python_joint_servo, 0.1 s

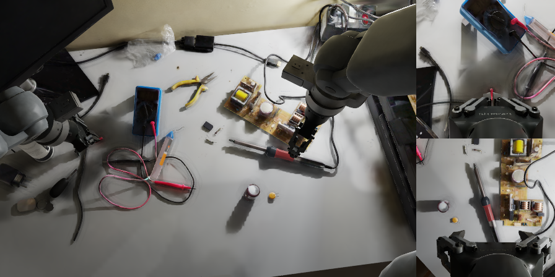R joints -115 -73 36 109 113 -25 -16, 375 -249 129, -6 3 -100, 76 -64 -6, 101. L joints -14 -32 87 -93 -53 34 24, 473 233 18, 17 -26 -95, -91 -41 -5, 5. Camera 88 -4 999, 34 -4 -94, -12 -99 0
right.servo_j([-2.010, -1.282, 0.631, 1.907, 1.978, -0.439, -0.283])
right.gripper.move(0.101)
left.servo_j([-0.248, -0.557, 1.514, -1.622, -0.917, 0.596, 0.413])
left.gripper.move(0.005)

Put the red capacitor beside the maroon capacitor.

right.gripper.move(0.102)
left.servo_j([-0.247, -0.557, 1.513, -1.623, -0.914, 0.597, 0.413])
left.gripper.move(0.000)
